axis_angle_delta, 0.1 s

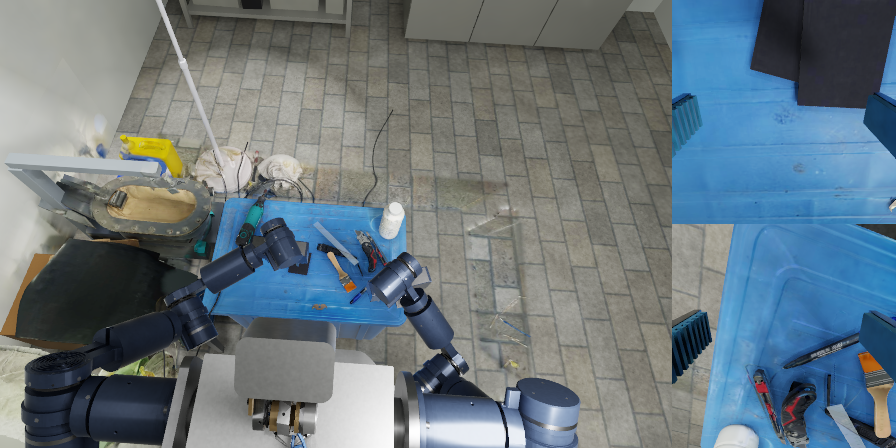R 355 -215 102, 9 -2 -100, -30 95 -4, 78. L 451 119 71, 11 3 -99, -6 -100 -3, 84. Camera -20 -47 1256, 46 1 -89, 6 -100 2

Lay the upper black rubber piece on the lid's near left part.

right position: 0.2 4.2 -1.3; rotation: 0.03 -0.17 -0.99 24.2; gripper: 5.9
left position: 0.7 -3.3 -0.6; rotation: -0.36 0.70 -0.62 1.1; gripper: 8.3
